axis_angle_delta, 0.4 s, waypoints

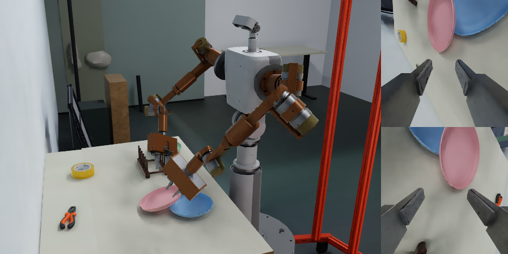R 413 38 112, 19 57 -80, 83 34 45, 58. L 468 355 168, 26 -58 -78, -47 63 -62, 29. Camera 854 1612 906, -32 -88 -34, -94 35 0

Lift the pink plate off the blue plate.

right position: -0.5 3.4 -1.6; rotation: -0.23 -0.15 0.96 17.0; gripper: 5.7
left position: 0.3 -2.9 0.4; rotation: 0.59 -0.13 -0.80 18.7; gripper: 3.0
